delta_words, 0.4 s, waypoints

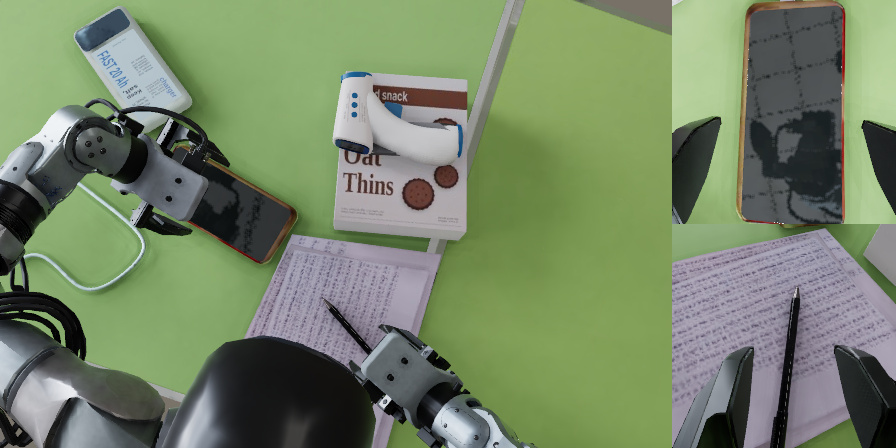R 40 905 12, -56 66 50, 67 -1 75, 44. L -150 920 183, 56 81 -18, -50 16 -85, 81. Camera 966, 0 99 16, 100 0 0

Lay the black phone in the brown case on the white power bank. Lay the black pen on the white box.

R right 24 up 2 near 28 cw 7 close 2 L right 2 tipaway 1 cw 1 open 1
